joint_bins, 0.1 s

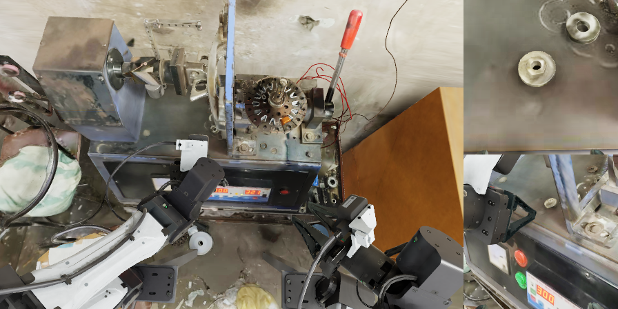R joints -19 23 35 -59 -58 -28, 156 -132 205, 61 68 -39, 65 -72 -24, 40. L joints -39 80 29 0 -27 -29, 293 89 47, 73 0 -69, -1 -100 -1, 42. Camera 117 -1 710, 28 1 -96, 5 -100 0

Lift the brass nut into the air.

128 128 128 127 128 127 102 130 132 129 131 129 129 109
